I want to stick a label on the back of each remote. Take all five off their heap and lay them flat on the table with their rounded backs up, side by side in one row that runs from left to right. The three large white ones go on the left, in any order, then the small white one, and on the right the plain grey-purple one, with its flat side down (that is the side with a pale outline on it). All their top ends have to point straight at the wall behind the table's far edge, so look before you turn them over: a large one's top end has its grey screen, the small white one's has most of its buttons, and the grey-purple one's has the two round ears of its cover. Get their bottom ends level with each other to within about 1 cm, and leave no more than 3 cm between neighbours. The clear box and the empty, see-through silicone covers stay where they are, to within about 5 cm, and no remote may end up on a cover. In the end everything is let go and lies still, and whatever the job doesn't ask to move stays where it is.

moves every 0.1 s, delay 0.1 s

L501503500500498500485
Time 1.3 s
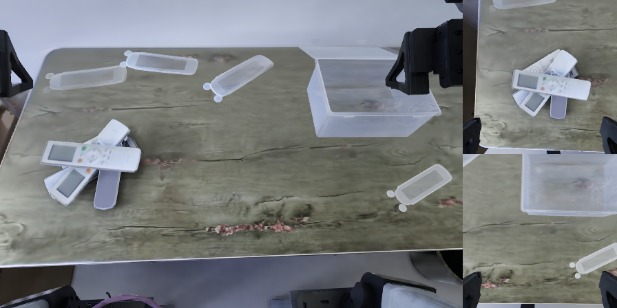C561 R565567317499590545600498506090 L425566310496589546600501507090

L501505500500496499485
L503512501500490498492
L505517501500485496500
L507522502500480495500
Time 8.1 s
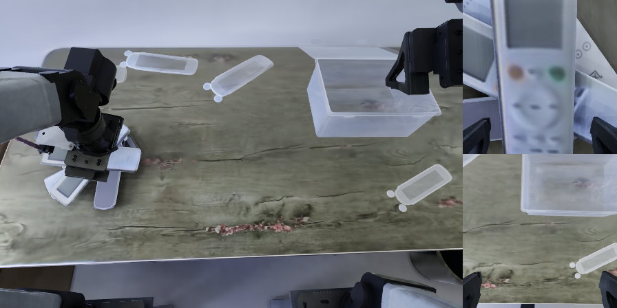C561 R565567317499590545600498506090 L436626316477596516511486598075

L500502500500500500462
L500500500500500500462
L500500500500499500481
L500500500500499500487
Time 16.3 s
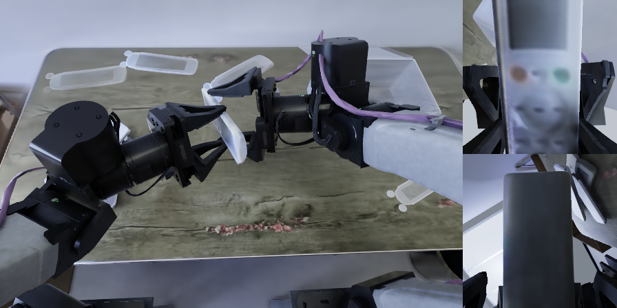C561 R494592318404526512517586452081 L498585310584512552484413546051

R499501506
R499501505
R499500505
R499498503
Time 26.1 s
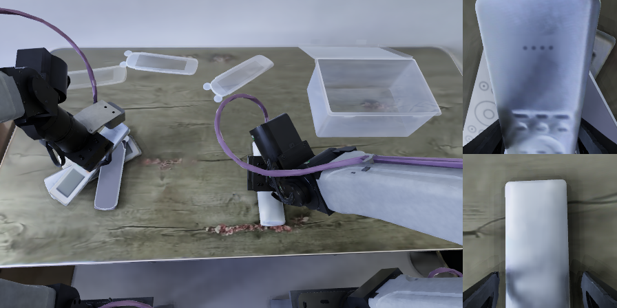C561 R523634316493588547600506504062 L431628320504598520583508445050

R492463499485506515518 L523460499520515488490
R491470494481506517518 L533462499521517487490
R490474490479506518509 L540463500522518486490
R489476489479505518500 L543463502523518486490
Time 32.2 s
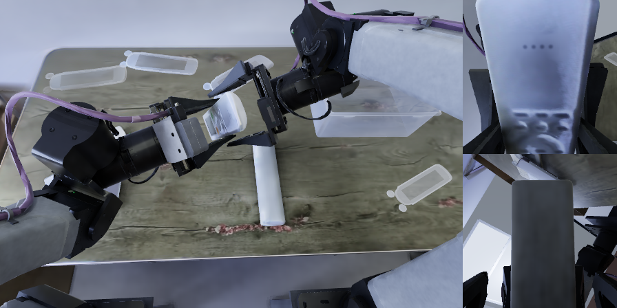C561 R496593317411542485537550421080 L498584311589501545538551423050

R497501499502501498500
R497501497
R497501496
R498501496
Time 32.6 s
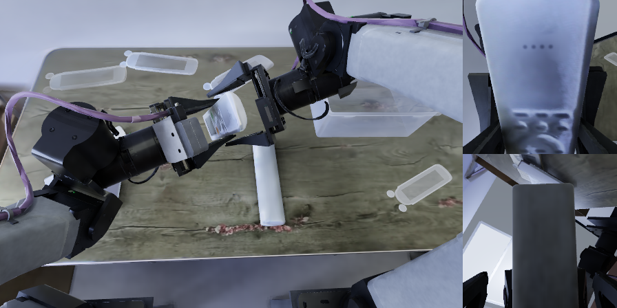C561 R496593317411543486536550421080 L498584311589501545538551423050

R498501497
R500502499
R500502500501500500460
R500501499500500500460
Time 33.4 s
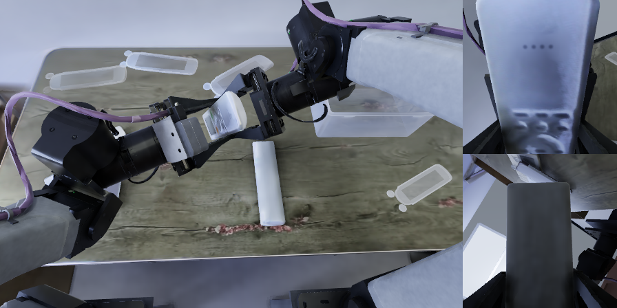C561 R495594316411544486537550422050 L498584312589501545539551423050

L500500500500500499526
L500500500500500499526
L500501500500500500518
L500503500
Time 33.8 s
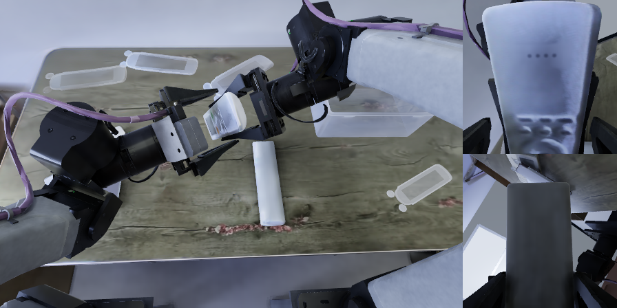C561 R496594317412545487537550422050 L498583312589499545539552424075

R499498500 L500504500
R499498500 L500504500
R499498499 L496505498498499500492
R500498499 L493505496497498500492
R500500499501499500490 L484507491494496500495
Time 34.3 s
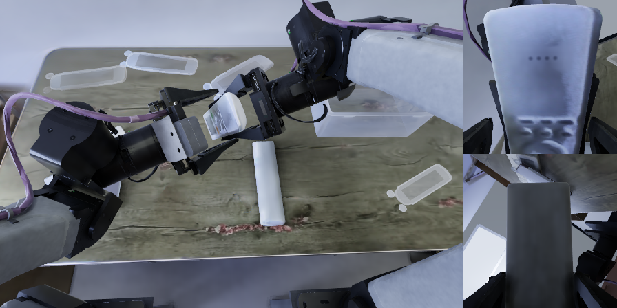C561 R496594317412545487537551422050 L498583311589499546539552424067

R500502499502498499490 L474509487491493500500
R502507499506497494490 L467515486487489500500
R503513499510495490490 L466523486482487500500
R505518500514494486490 L467534489477485500500
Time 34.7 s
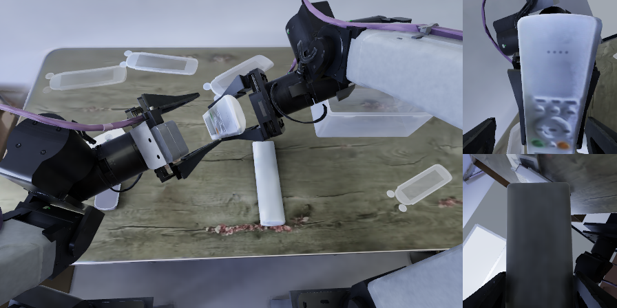C561 R495595316413548487541553425050 L489582308585500553546549426067

R507521501517493483490 L468540493473483500500
R509522503519492481490 L469544495472482500500
R510523503521492480490 L469545495472481500500
R511523504521492480490 L468547495472480500500
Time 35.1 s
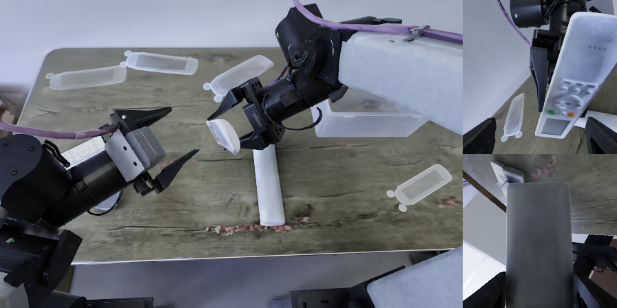C561 R496601315423563489555555437050 L480587306574510566559536428067

R511524504521492480490 L468547494472480500500
R512526505521492479490 L468547494472480500500
R512527506521492479490 L468547493472480500500
R512527507522492479490 L468547492472480500500
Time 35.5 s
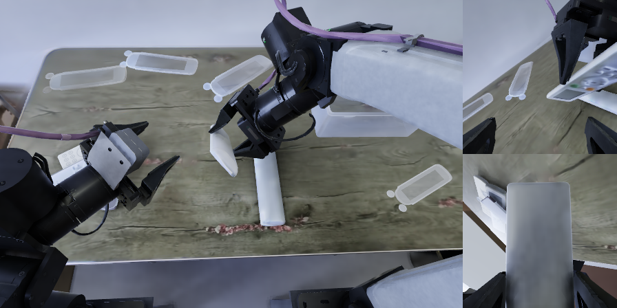C561 R498607314437577494570553452050 L471595305561524576572523435067

R512525509523492479490 L468543491474480499500
R512524511523492479490 L468538491476480499500
R512523513524493479490 L468534491477481499500
R513522514524493479490 L468531491478481499500
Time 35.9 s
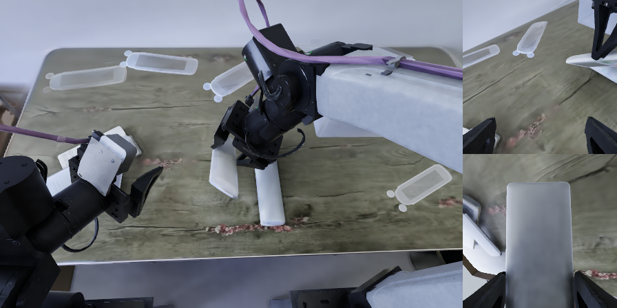C561 R500616312455589505585544470050 L461607304544544578585507448067

R513522513524493479490 L469528492480481500500
R513520515525493480490 L470527491480481500500
R512519516525493480490 L470528491480481500500
R512518517525494480490 L468527491480480499500
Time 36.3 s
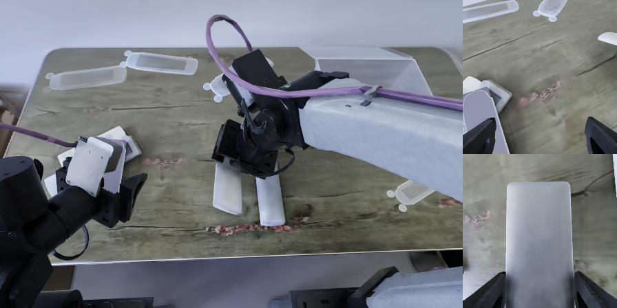C561 R502623311471594517594532486050 L452614302529559575593499464067

R511516519526494480490 L468526491480480499500
R511516519525495481490 L471524491482482500500
R510515519523496482490 L475520492484484500500
R509512520521497485490 L480516493488487500500
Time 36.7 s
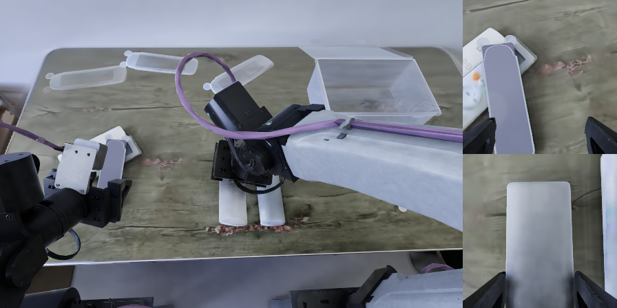C561 R503628311482594530598519498050 L445621300518571568598495480067

R507513519518498487490 L483512494490489500500
R508515517515499488490 L485509495492491500500
R507515515512500489490 L488506496494492500500
R507513514511500490490 L490505496495493500500
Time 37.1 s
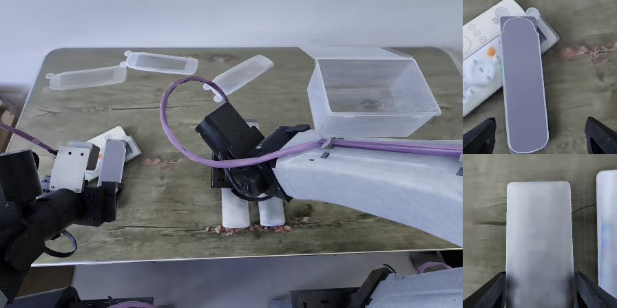C561 R504632312489591540599511504050 L440624300511577562599494490067

R506511513510500491490 L491505496495494500500
R506511512509500492490 L491505496495494500500
R506512511508501492490 L491505496495494500500
R507511511508501493490 L493504496496495500500
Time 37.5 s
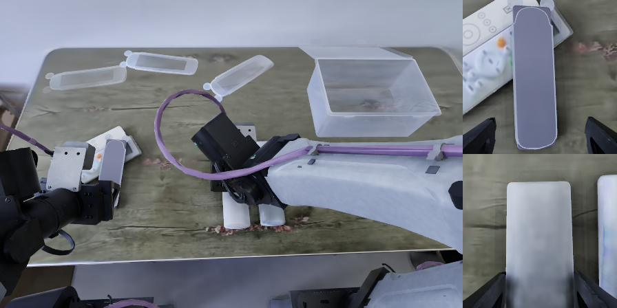C561 R504634313491589545600507506050 L438625299509580560600493494067

R506508510507501493490 L495503496497497500500
R507505510506502494490 L497501497
R506504510505502494490 L498500497
R506504509504502495490 L498500498
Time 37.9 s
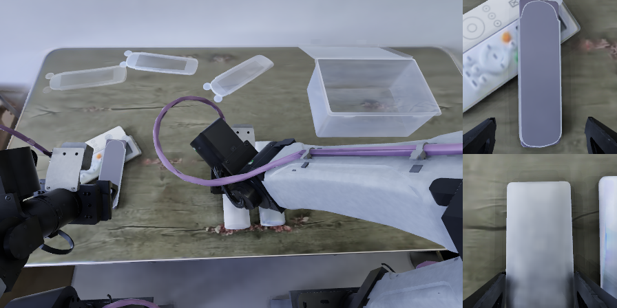C561 R504635314492588547600506507050 L437626299508581559600493496067

R506504508504502495490 L498500497
R505503507504502496490 L498501498
R504500506503501497490 L499501498
R502499504
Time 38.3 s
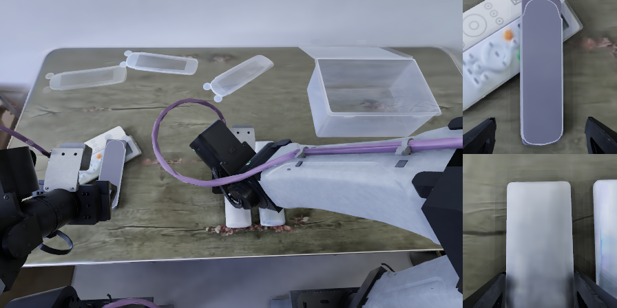C561 R505637315496587549600502505050 L437626298507581558600493497067

R501499502
hold
hold
hold
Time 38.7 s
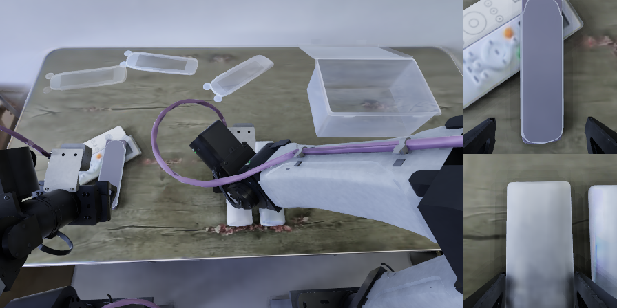C561 R506637316497587550600500506050 L437626298507582557600494498067

R499501501 L501504504502499504500
R499502501 L502508508503499508500
R499504501501500501490 L503513512503499511500
R498504500 L501519512503498512500
R499504500 L498519513504496512500
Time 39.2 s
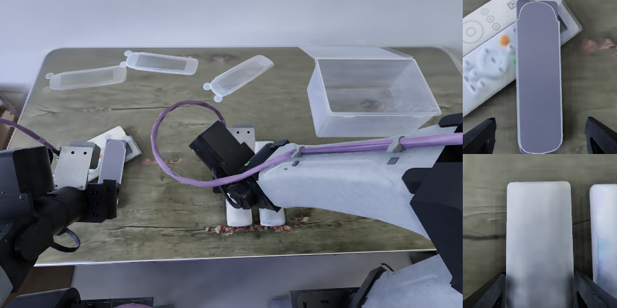C561 R505637316496586550600501506050 L439631301500582557600503495067

R501506498 L496516515506496512500
R502507497 L496511516507496509500
R503507497500501499490 L495507516508496507500
R503506497 L496504513507497504500
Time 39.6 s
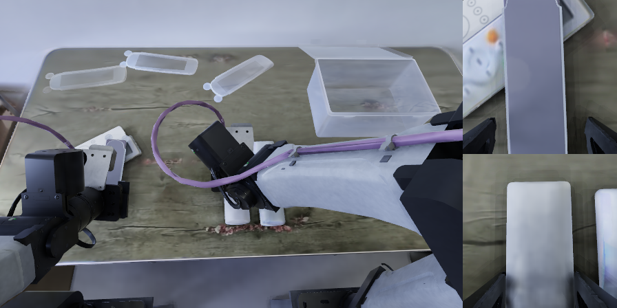C561 R505638317496586551600501505050 L438635304493581558599511497067

R503505497 L497503509505498503500
R502504496 L499502505504499502500
R502504496 L500503502
R502504496 L501503500
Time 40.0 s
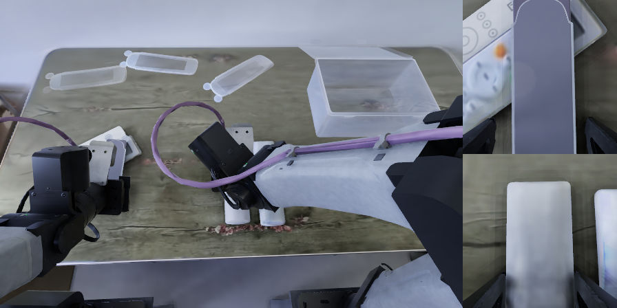C561 R505638317497586551600501505050 L437635307490578561599513500067

R502504496 L502504498
R502503497 L502504497
R501501498 L502505496
L501505496
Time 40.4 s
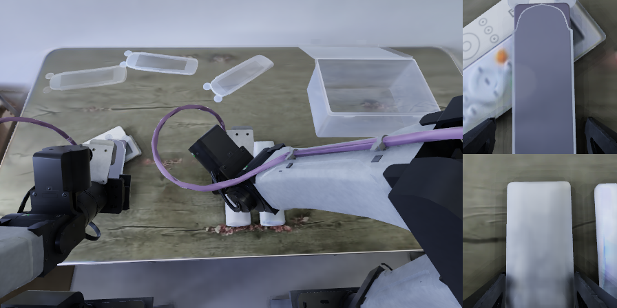C561 R505639316497586551600500505050 L438636307490578562599514499067

L500503498
R501501499499500500514 L500501500500500500462
R501501499499500500513 L500499500501500500462
R501501499499500500510 L500500500500500500481
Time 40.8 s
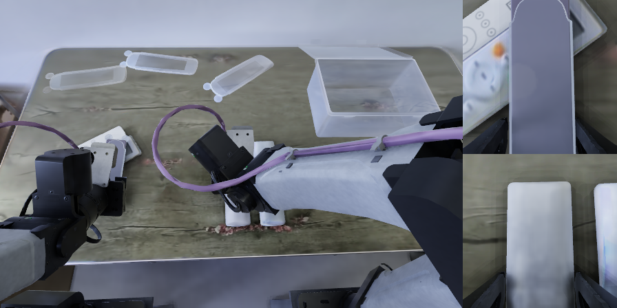C561 R505639316497586551600501505062 L438636306489578562599514500042

L500500500500500500488
L500500500500500500488
L500500500500500499488
R501497499 L500497500
R501493499 L500494499
R501483499499499502500 L501487499500501496490
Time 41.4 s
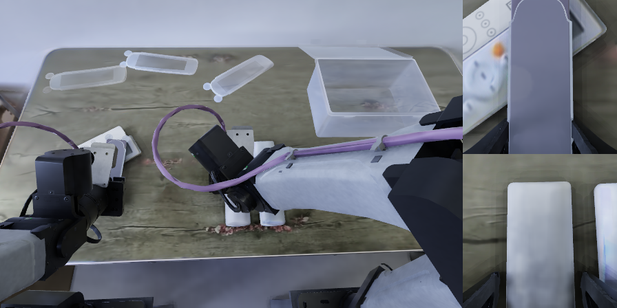C561 R505639316497586551600501505062 L438636306489578562599514500042

R500473499499499504500 L502481500500501493490
R498463500500499511500 L505476502499502486490
R496458501500499517500 L509472503499503481490
R497462502499499521519 L519472502499504477490
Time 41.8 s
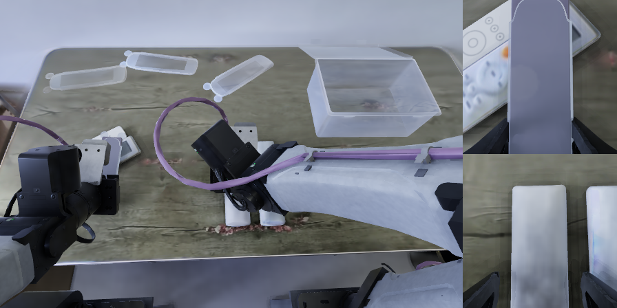C561 R505631316490585552600508505062 L437630306495578562600505501042

R499470498498498523519 L529475499498505474490
R498477495496497524509 L538476498498505471490
R495476496497496526500 L540475499498504470490
R490471499499495528500 L540473500499503469490
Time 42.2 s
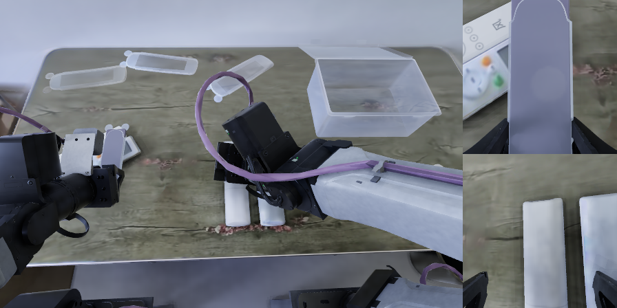C561 R508623315471582549595532502080 L446624306518578560597478499042

R488468500501495529500 L541470502500503469490
R488467500501495529500 L542468502500503469490
R488466500501496529500 L544466503501504469490
R488465500501496530500 L543464503501504469490
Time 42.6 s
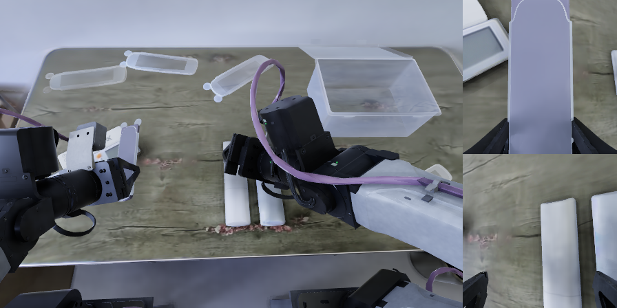C561 R509618314455575549586551501080 L455619305537573558589455500042

R488464499502495530500 L542463504502504469490
R489463499502495530500 L542461506503503469490
R490461499503495530500 L542458507504503469490
R490460499503495531500 L541458506504503469490
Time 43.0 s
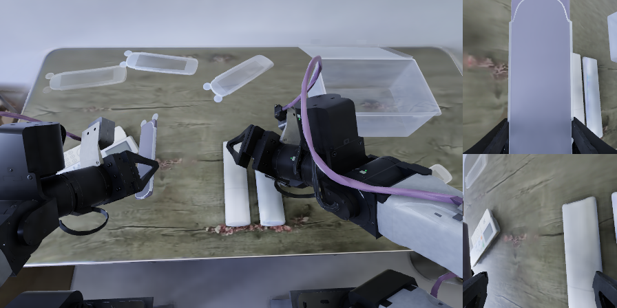C561 R509611314436560548568574499080 L468611305557559556571430501042

R490459499504495531500 L540460505504503468490
R490458499504494530500 L539463503503503468490
R491456499505494530500 L539462503503503469490
R492454499506495530500 L538458504504503469490
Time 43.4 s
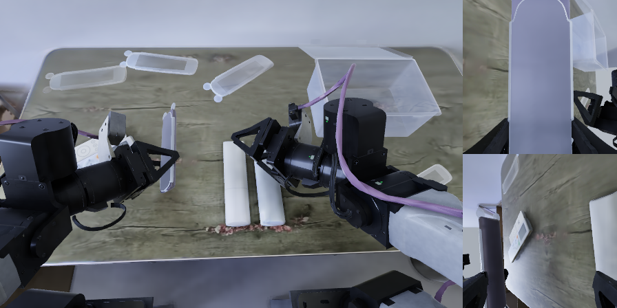C561 R508605314423542548546589497080 L479605305572542555549413502042

R494453497506495530500 L537456505505503469490
R495452497507495530500 L536456505505502469490
R496451498508495530500 L535455505506502468490
R496454498508495527500 L531454506507501470490
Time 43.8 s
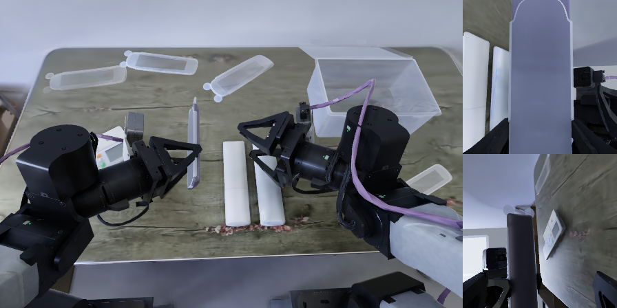C561 R508599313415523548524597496080 L489600305581526552527404505042

R497457498507496524500 L526452508508499472490
R498460498508496519500 L518453508510498477490
R499464498509497515500 L512458506510498482490
R499472498509497510500 L504467504509498487490
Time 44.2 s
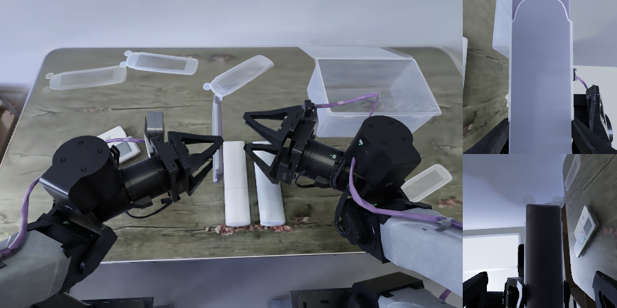C561 R507592313412505547504600496080 L497593306584507553505400505042

R500479497508498506500 L501475503508499492490
R500484498507498504500 L500482502507499495490
R500487498507498502500 L500487501506500497490
R500489498506498502500 L500489500505500498490
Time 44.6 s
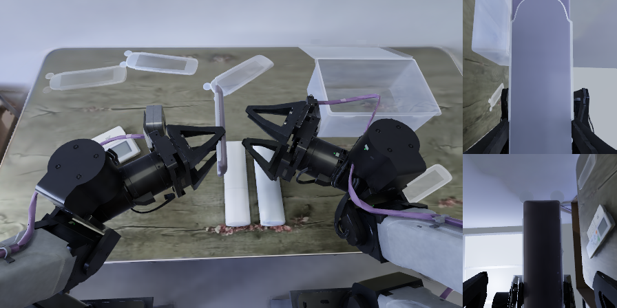C561 R507590313412501547500600498080 L497590307584502554501400503042

R500490498506498501500 L500490500505500498490
R500492498505499501500 L500492500504500499490
R500495499503499500500 L500494500503500499490
R500497500 L500497500
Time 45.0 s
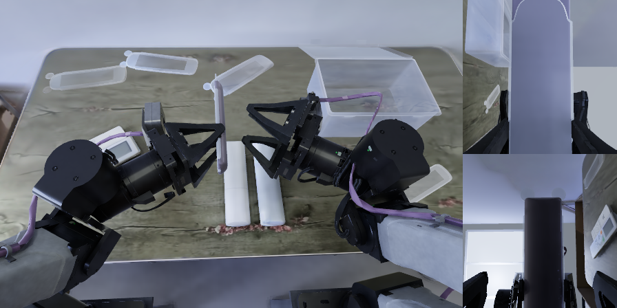C561 R507588313411499546500600502080 L497588307584499554499400500042

hold
hold
hold
hold
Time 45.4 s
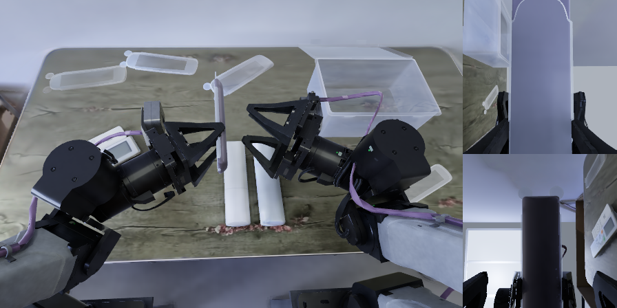C561 R507588313411499545500600502080 L497587307584499554499400499042

R494499504501500500489
R487499507500500500489
R480499511500501500494
R475497514
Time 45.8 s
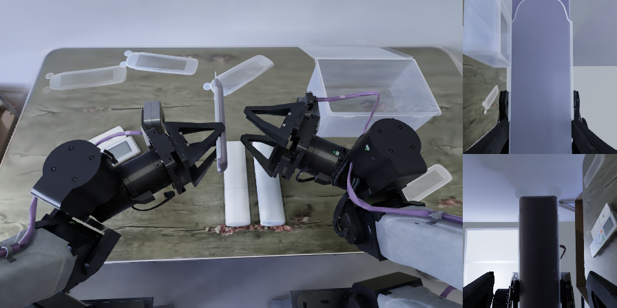C561 R504589313410500544500600500070 L497587307584499554499400499042

R477496516
R480496516502503500500
R484496514502503500500
R487496512502503500500
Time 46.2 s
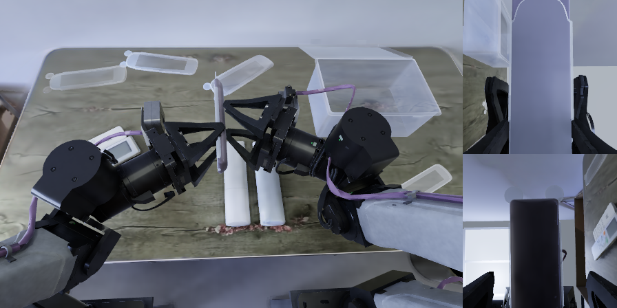C561 R497589317410500544501600501070 L497587307584499554499400499042

R491497509
R494497507
R496498505
R496498504
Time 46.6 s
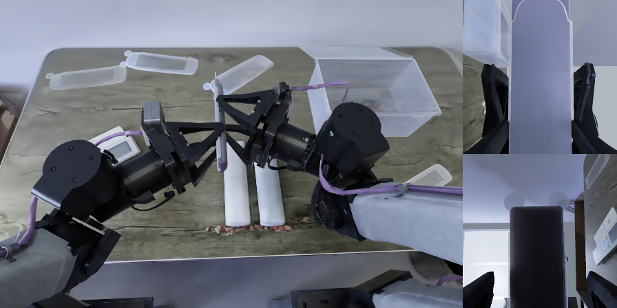C561 R497589318411500545501600501070 L497587307584499554499400499042

R496498503
R496497503
R497497503
R498498502
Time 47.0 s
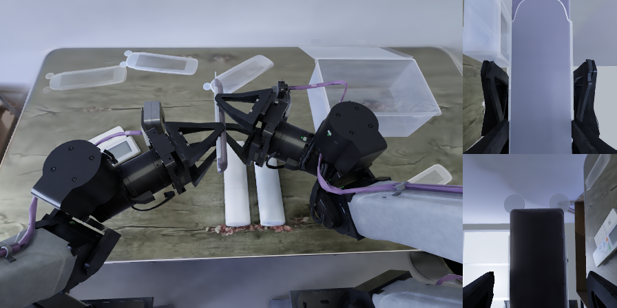C561 R496588319411500546501600501070 L497587307584499554499400499042

R499499501500500501460
R499500500500500500460
R500500500500500500480
R500500499500500500489
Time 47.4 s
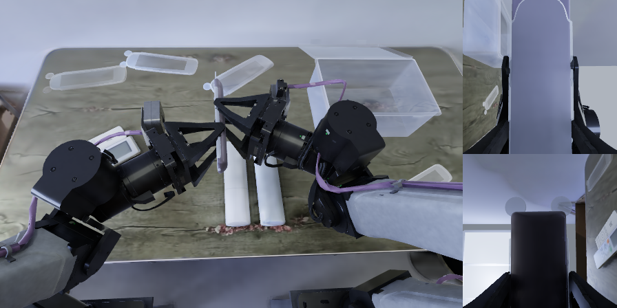C561 R496588319411500546501600502042 L497587307584499554499400499042

R500499499500500500489
R500500499500500500489
L500500500500500500526
L500500500500500500526
L500500500500500500518
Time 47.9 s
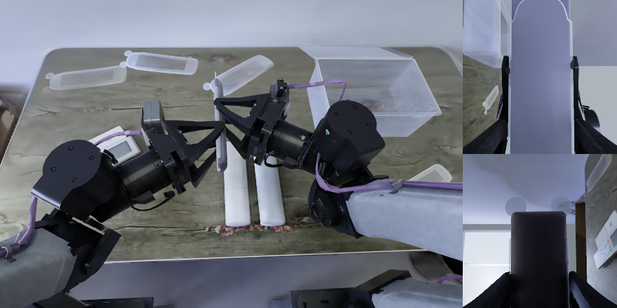C561 R495588319411500546501600502042 L497587307584499554499400499066

hold
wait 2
L497500497500501501492
L493501495500502502492
R503501499500500499490 L486503491501503506495
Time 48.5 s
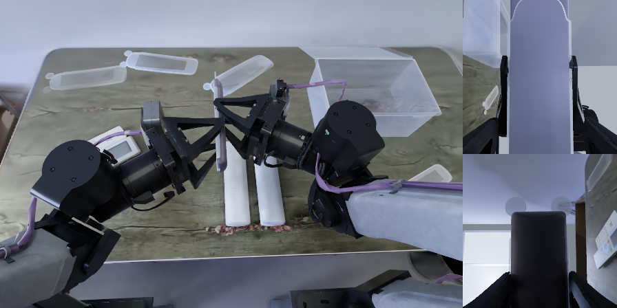C561 R495588319411500546501600502042 L496586306584498554499400497059

R505503499500500497490 L479509489500504511500
R509507499500500494490 L475517490500504517500
R513511499500500491490 L475525492499505522500
R518515499500500488490 L478532498497505526500
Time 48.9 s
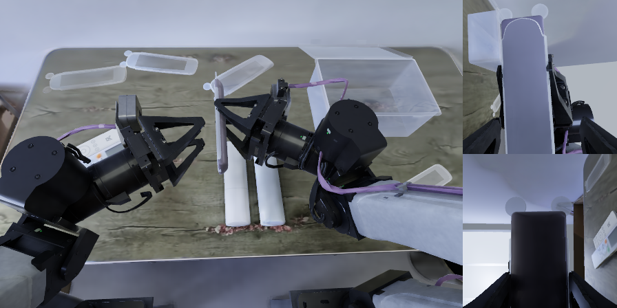C561 R498589319412504547506600503042 L486586306583507556514401491059

R520519497499499485490 L479533502497505528500
R523524496499498482490 L480533503497505529500
R524526495499498480490 L479533503498504529500
R524527495499497479490 L478534503499504529500
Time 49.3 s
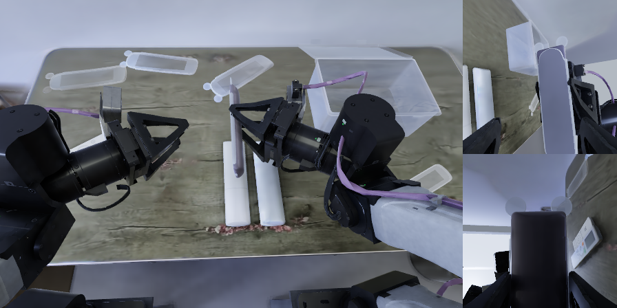C561 R505593319414515549520598504042 L480590309579525556538408489059

R524526495499497479490 L476534503499503529500
R525526494498497479490 L474532505500502529500
R526526493498497479490 L473529506501501530500
R526525492498497479490 L472527507502500530500
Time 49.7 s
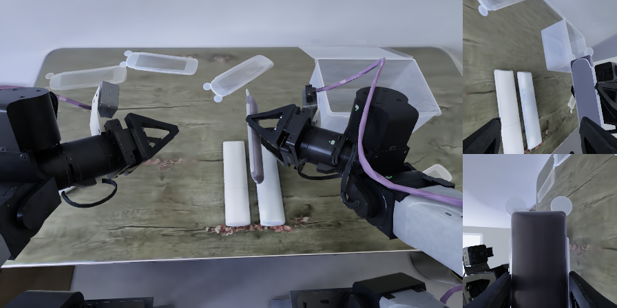C561 R513599318420533550540592504042 L473598312570545556561422486059

R526524492499497479490 L471526508502500530500
R526524492499497479490 L469525509502500530500
R528523493499498479490 L468524511502500529500
R528522494499498479490 L469523511501502528500
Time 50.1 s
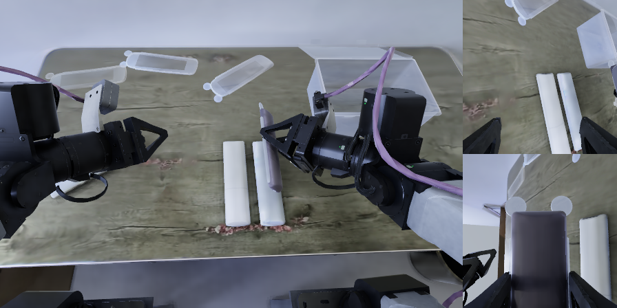C561 R521606317428549548558581504042 L465604315555560559581443482059

R529521494500499479490 L469522510499505526500
R529520494500499479490 L470521510496510524500
R530520494500499479490 L471520509493515522500
R530518496500499479490 L474520506491518521500
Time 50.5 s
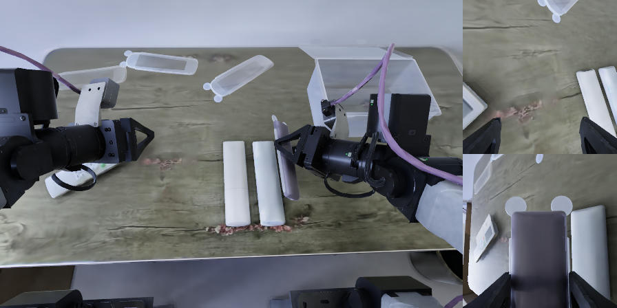C561 R530614315441565549576565505042 L455610321542573554591467475059

R530517497500499479490 L476521502489521519500
R530518497500499480490 L478522499487522518500
R531519496500500480490 L477523498486522518500
R531520496500500480490 L477523496485522518500
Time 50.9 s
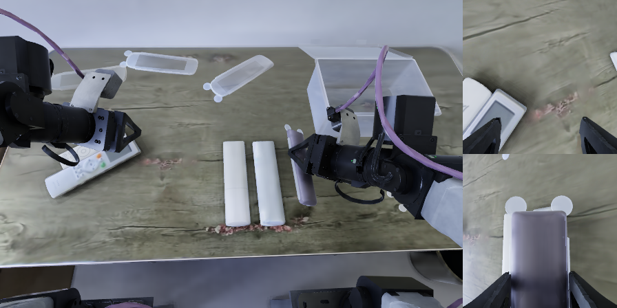C561 R539618315456574550587548507042 L448614326536585540589482459059

R531521495499500479490 L477522495485522517500
R531524493498500479490 L476522494484521517500
R531527491497501480490 L476523493484521517500
R530530489496502480490 L476523493484521517500
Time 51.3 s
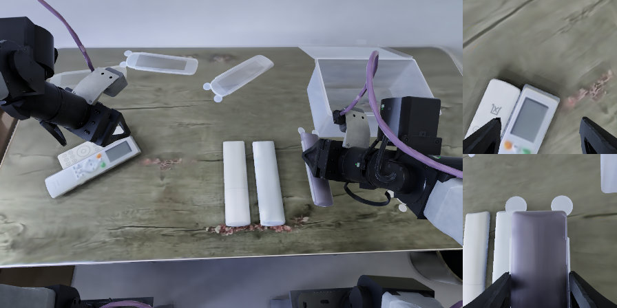C561 R547623315472581552596528507042 L440619330526593525581493442059

R528530491497502480490 L475523492483521517500
R523528494498501483490 L476521492483519516500
R518524497499501486490 L478519491484517514500
R513520498499501489490 L482517489485514512500
